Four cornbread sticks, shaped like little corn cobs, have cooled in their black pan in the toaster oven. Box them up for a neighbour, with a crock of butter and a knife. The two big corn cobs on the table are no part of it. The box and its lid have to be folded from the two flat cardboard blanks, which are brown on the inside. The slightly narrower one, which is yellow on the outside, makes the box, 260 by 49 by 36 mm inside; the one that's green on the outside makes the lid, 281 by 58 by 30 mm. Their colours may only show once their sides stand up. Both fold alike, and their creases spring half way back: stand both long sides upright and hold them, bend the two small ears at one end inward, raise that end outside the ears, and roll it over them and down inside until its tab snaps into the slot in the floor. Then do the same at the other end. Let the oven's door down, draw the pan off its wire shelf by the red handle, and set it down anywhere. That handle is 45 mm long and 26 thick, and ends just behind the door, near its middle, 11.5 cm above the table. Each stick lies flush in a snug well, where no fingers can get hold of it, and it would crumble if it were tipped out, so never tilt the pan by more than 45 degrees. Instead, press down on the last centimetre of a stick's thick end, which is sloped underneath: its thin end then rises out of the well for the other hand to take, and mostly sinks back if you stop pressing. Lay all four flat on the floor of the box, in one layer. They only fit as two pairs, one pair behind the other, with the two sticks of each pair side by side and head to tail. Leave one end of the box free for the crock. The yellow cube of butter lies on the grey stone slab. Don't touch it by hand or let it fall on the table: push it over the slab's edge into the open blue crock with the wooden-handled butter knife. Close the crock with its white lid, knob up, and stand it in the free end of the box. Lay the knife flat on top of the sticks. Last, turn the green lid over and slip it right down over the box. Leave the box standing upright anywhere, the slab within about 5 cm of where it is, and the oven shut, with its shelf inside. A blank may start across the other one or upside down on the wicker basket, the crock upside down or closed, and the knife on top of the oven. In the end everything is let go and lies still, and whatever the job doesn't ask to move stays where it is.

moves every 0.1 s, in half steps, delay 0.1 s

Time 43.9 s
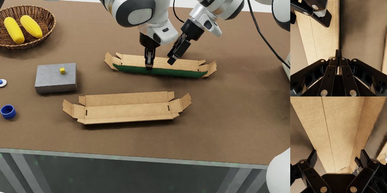C548 R526675450446578469490458410087e587565369 L509673439500600502492502400003e418566371

R498508500 L504508492494506500496
R498508500 L504508492494506500496
R498508500 L504508492494506500496
R498508500 L504508492494506500496
R498508500 L503508490494506500496
R498502500500498500500 L504508494496504500496
R498494500 L504508498
R498488500 L504508500498502500496
R500482502500496500500 L502508504500500500496
R500482508 L502508504
R503482514 L502508504
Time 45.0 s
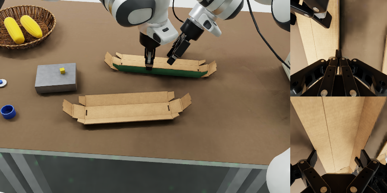C548 R526675450447579469491458410087e587565369 L509673439500600502492502400003e418566371

R503482512 L502508504
R505484514 L502508504
R505486514 L502508504
R507484512 L502508504
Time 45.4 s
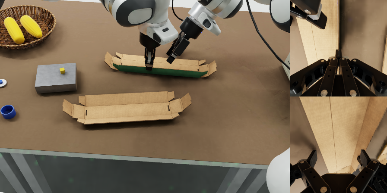C548 R526675452447579470491459409087e587566370 L509673439500600502492502400003e418566371

R506484506 L502508504
R506482502 L502508504
R506482500 L502508504
R506482498 L502508504
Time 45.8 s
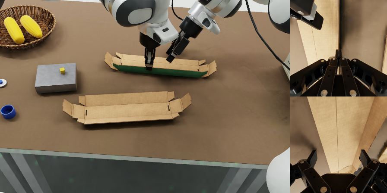C548 R526675454447579470491459409087e587567371 L509673439500600502492502400003e418566371

R508482498 L502508504
R508482496 L502508504
R508482496 L502508504
R508482496 L502508504
R508482496 L502508504
R508482496 L502508504
R506484498 L502508504
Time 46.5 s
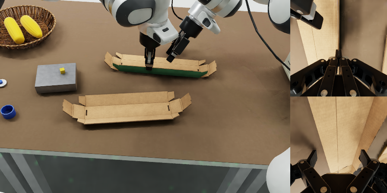C548 R526675454447579469492459409087e587567371 L509673439500600502492502400003e418566371

R504488500 L502508504
R502492500 L502508504
R502494498 L502508504
R502496498 L502508504
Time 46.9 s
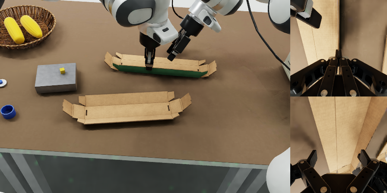C548 R526673454447579468493458409087e587567371 L509673439500600502492502400003e418566371

R502496498 L502508504
R502496498 L502508504
R502496498 L502508504
R502496498 L502508504
R502496498 L502508504
R502496500 L502508504
R502496500 L502508504
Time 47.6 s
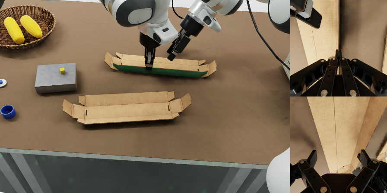C548 R527673454447578468492458410087e587567371 L509673439500600502492502400003e418566371

L502508504
L502508504
L502508502
L502508502
L502496504492500500496
L502486506484502501496
L504476506478502501496
L506466506474504501496
L510456503474504501496
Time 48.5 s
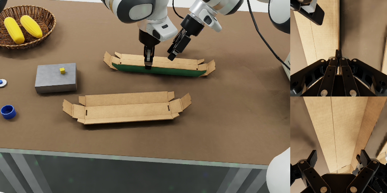C548 R527673454447578468492458410087e587567371 L507673440499600497494497400003e418568373

L516448499474504499496
L520444495476506499496
L524442493476506499496
L525452491482506497496
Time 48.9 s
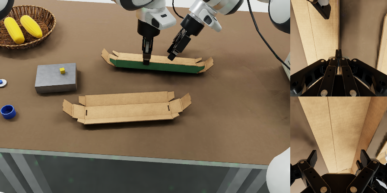C548 R527673454447578468492458410087e587567371 L506669441497599485494485401003e419572376

L525460491488506497496
L525476485496506496496
L523488477500506496496
L520494469502506496496
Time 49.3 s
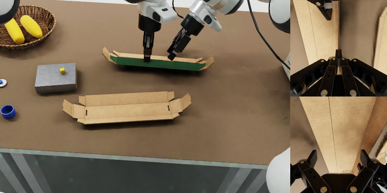C548 R527673454447578468492458410087e587567371 L506667442497598481494481402003e420574377

L518500467504506496496
L514502465508504496496
L510502463514504497496
L504498466518502497496
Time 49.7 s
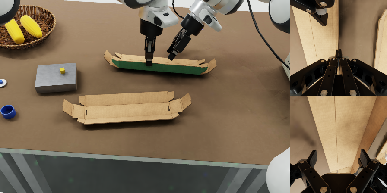C548 R527673454447578468492458410087e587567371 L508670440499598481493481402003e420574377

L498494466524502499496
L492490466526502501496
L490488467526502501496
L490488467522502501496
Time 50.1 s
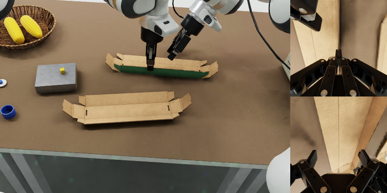C548 R527673454447578468492458410087e587567371 L510673438501599489492489401003e419571375

L488492469520502503496
L488496471518502503496
L488496473514502503496
L489496475510502503496
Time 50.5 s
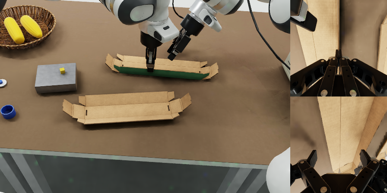C548 R527673454447578468492457410087e587567371 L510673436501600496492496400003e418567372

L489498475506502504496
L489502479506502504496
L489504479504502504496
L489506479504502504496
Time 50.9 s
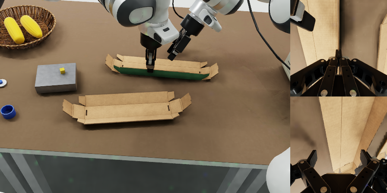C548 R527673453447578468492457410087e587567371 L510673436502600498492498400003e418566371

L489506479
L489506479
L489506479
L489506479
L489506479
L489506479
L489506479
L489506479
L489506479
L489506479
L489506479
L489506479
L489506479
R500502492 L493506484
R501504486 L496506492502500502496
R501506480 L500506498
R501506478 L502506504500500500496
R501506480 L502506504
R499506482 L502506504
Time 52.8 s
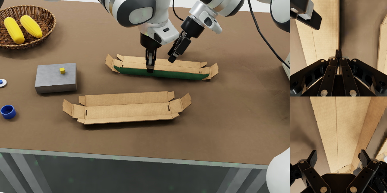C548 R527674451448578467492456410087e587566370 L510673436502600498492498400003e418566371

R499506486 L502506504
R497504490 L502506504
R498502496 L502506504
L502506504
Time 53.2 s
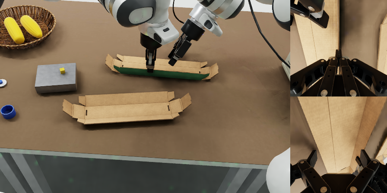C548 R527675448448579467491456410087e587564368 L510673436502600498492498400003e418566371

R496500498 L502506504
R494500496 L502506504
R494500492 L502506504
R493500490 L502506504
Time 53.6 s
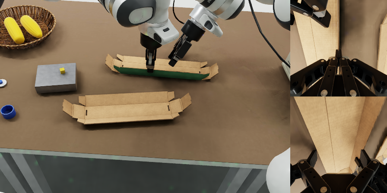C548 R527675447448579467491456410087e587564368 L510673436502600498492498400003e418566371

R493500488 L502506504
R493500486 L502506504
R493500484 L502506504
R493498480 L502506504
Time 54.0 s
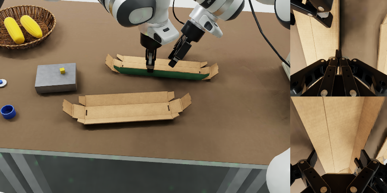C548 R527675447449580468491458410087e587563367 L510673436502600498492498400003e418566371

R493498476 L502506504
R492498472 L502506504
R492498472 L502506504
R492498472498498504500 L502506504
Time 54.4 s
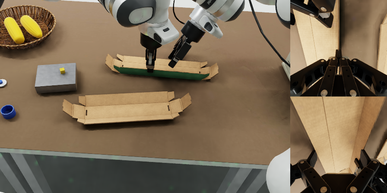C548 R527675447449580469490459409087e587562366 L510673436502600498492498400003e418566371

R492498472496498504500 L502506504
R492498472496498506500 L502506504
R493498474496498506500 L502506504
R493498474496498506500 L502506504
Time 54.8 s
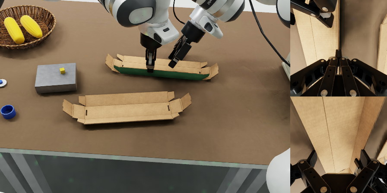C548 R527675447449580470490460409088e587562366 L510673436502600498492498400003e418566371

R493498474496498504500 L502506504
R491498475496498504500 L502506504
R491498475494498504500 L502506504
R491498475494498504500 L502506504
R491498475494498504500 L502506504
R491498475494498504500 L502506504
R491498475494498504500 L502506504
R491498475494498504500 L502506504
R491498475494498504500 L502506504
R493496474494498504500 L502506504
R492492472494498506500 L502506504
R492490472494498504500 L502506504
R492488470496496504500 L502506504
R492486470496496504500 L502506504
R492486468494496504500 L502506504
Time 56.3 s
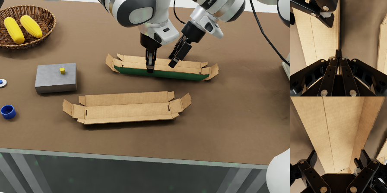C548 R527674446448580470490460409088e587561365 L510673436501600498492498400003e418566371

R492488468494496504500 L502506504
R490488469494496504500 L502506504
R490490467494496504500 L502506504
R490490465494496504500 L502506504
